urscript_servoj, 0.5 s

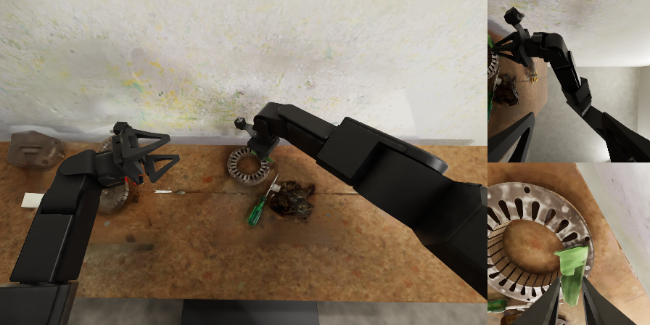R joints -44 4 61 -45 -38 18 72, 591 -34 40, -3 2 -100, 82 -58 -3, 24. L joints -3 -24 3 98 114 5 -70, 467 185 255, 35 -94 0, 0 0 100, 73. Torso joints 0. Base. Camera 217 27 639, 50 0 -87, 0 -100 0
servoj([-0.7725, 0.0781, 1.0669, -0.7864, -0.6639, 0.3200, 1.2597]) # right
rq_move(195) # right
servoj([-0.0594, -0.4138, 0.0573, 1.7049, 1.9836, 0.0845, -1.2166]) # left
rq_move(69) # left
set_torso([0.000])
set_base([0.000, 0.000, 0.0000])

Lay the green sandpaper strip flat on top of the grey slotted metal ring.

servoj([-0.7879, 0.0249, 1.0770, -0.7062, -0.6529, 0.3200, 1.2306]) # right
rq_move(210) # right
rq_move(70) # left
set_base([0.000, 0.000, -0.0003])
